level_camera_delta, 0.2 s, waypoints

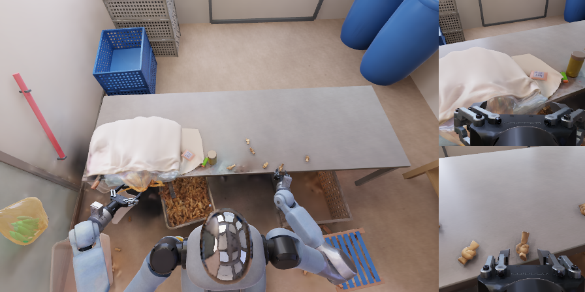R 390 1248 452, 22 62 76, 96 -1 -27, 47. L -443 1031 279, 29 56 77, 93 1 -36, 103. Camera 1273, 0 89 45, 100 0 0

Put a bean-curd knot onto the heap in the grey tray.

R501508507501500501499
